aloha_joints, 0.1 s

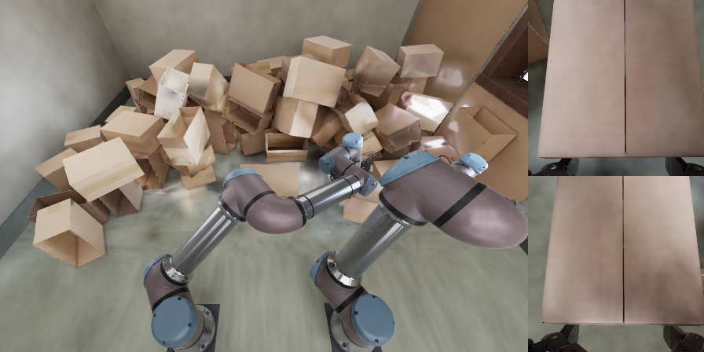R joints 33 -68 99 -114 -80 53, 452 -653 196, 7 19 -98, 94 -35 0, 87. L joints 34 -34 46 -108 -100 -126, 549 -392 189, -7 -18 -98, -94 35 0, 88. Camera -100 6 1046, 66 2 -75, -1 -100 -3
[0.586, -0.600, 0.803, -1.890, -1.747, -2.198, 1.00, 0.570, -1.193, 1.734, -1.982, -1.399, 0.933, 1.00]

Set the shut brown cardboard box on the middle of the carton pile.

[0.612, -0.631, 0.855, -1.913, -1.754, -2.169, 1.00, 0.608, -1.205, 1.757, -1.995, -1.391, 0.969, 0.99]
